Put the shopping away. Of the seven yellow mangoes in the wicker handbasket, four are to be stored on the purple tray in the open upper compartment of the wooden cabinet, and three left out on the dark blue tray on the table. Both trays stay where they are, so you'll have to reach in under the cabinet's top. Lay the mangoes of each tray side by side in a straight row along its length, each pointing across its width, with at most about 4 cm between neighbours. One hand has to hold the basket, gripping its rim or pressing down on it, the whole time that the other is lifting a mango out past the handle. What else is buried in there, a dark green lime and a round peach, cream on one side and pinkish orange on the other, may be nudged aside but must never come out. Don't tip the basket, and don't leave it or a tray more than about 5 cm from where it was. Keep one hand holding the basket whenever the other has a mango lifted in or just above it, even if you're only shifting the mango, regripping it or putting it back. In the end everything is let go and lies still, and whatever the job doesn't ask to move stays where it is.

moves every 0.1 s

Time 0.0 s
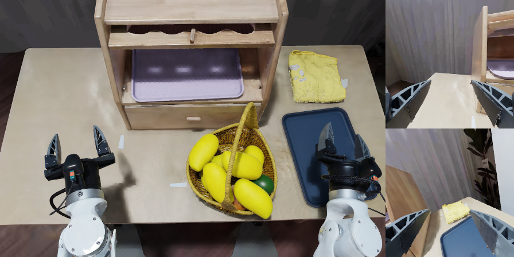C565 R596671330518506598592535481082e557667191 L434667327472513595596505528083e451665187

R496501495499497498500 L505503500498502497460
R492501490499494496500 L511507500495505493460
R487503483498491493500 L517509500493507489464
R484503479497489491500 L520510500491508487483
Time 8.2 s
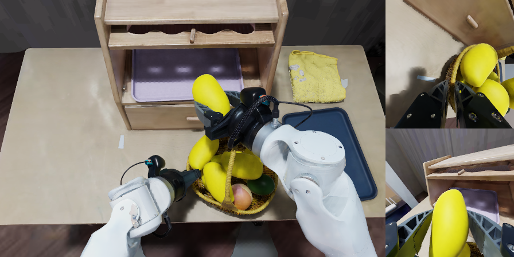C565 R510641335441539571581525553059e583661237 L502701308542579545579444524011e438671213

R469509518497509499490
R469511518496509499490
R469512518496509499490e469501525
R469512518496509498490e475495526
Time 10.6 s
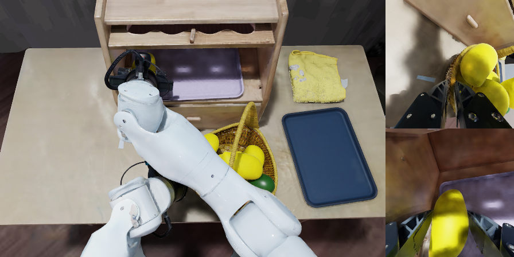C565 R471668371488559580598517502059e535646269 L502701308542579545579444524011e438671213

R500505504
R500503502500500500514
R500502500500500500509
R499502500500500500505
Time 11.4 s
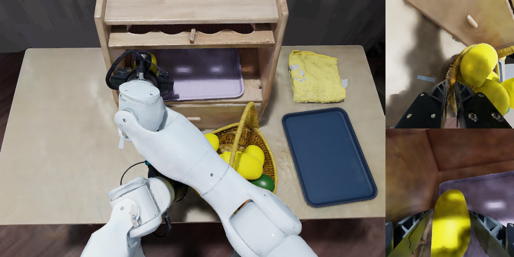C565 R471669372488559580598517502067e535646269 L502701308542579545579444524011e438671213

R501493492
R503487486500499500500
R507482479499496499500
R512480476499494498500
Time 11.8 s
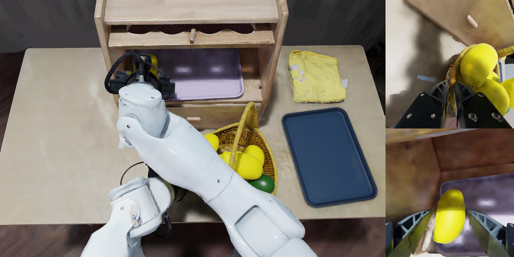C565 R473664365486560579599515506067e538649268 L502701308542579545579444524011e438671213

R515479475500491499512
R518481475500489498512
R522484476500489497507
R522484476501488497500
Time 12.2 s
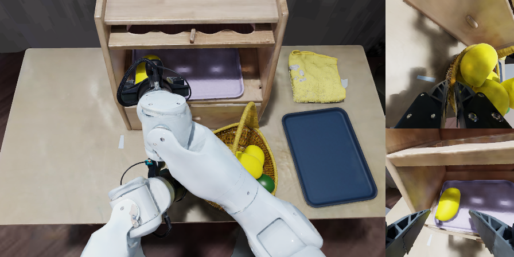C565 R479656355475561575597512522079e548653265 L502701308542579545579444524011e438671213

R525487477501488497500e544500500
R527488477500488497500e549494502
R529486479501488495500
R527486478501487495500
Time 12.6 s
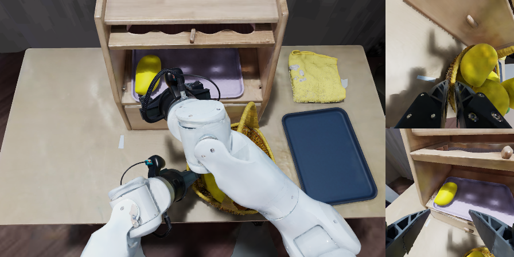C565 R488652344464563569591507540079e566652264 L502701308542579545579444524011e438671213

R528488478501488496500e549486497
R529490478501488496500e558475498
R530489479502488495500
R529489479501488495500
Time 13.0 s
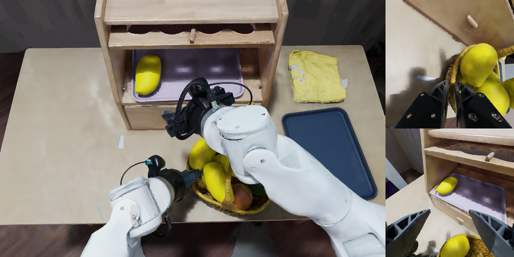C565 R499648335455565561582503557079e586643262 L502701308542579545579444524011e438671213

R528490478501489496500e554460489
R530489479502489495500
R530490478502488495500
R529491478501488495500e542456475
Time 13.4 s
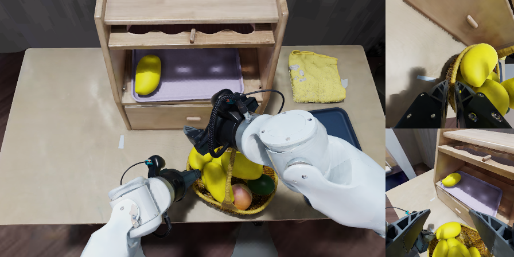C565 R509644325448567553571499571079e605628254 L502701308542579545579444524011e438671213

R530493479501489494500e537457471
R531493479502489494500
R530496478502489494500
R531499478502489494500
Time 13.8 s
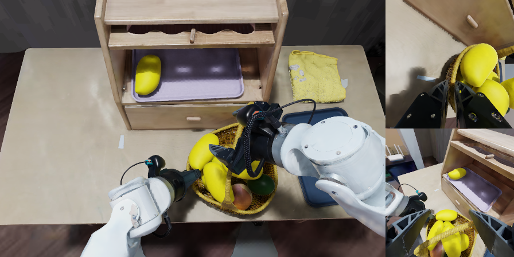C565 R520643315444570545556493582079e617614241 L502701308542579545579444524011e438671213

R530504479502489494500e518468461
R531509480503490492500e514470461
R528516482504490491500
R525521483504490491500
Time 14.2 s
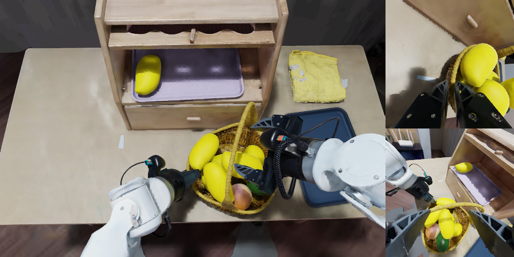C565 R531646308445573540541482590079e622604227 L502701308542579545579444524011e438671213

R522527486504492491500
R520531488505493490500
R515535490504493490500
R512535493504494491500
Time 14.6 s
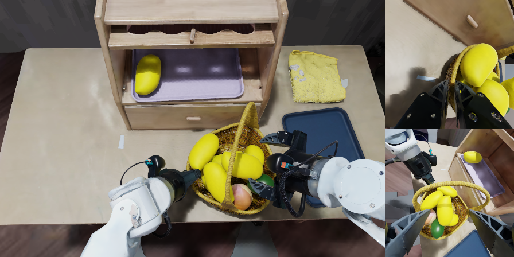C565 R538658305451577541527469591079e623600221 L502701308542579545579444524011e438671213

R506523495502497495500
R503520497501498497500
R503520500503498496500
R502521499502498496500
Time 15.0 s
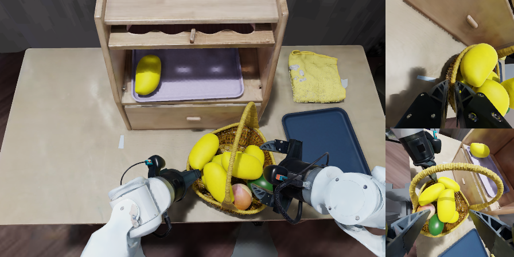C565 R540667304455579542522464591079e623601221 L502701308542579545579444524011e438671213

R500512499
R499510501
R499510503501500499500
R498510502
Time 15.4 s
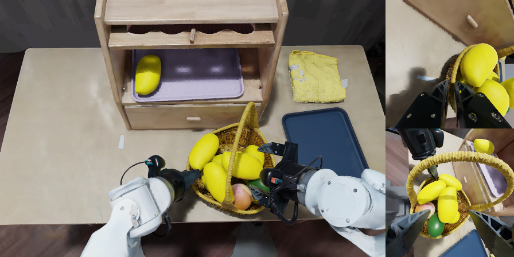C565 R540671305456579543520462590079e623603222 L502701308542579545579444524011e438671213

R498509501
R500509502500500499500
R500508502
R499508502500499499500
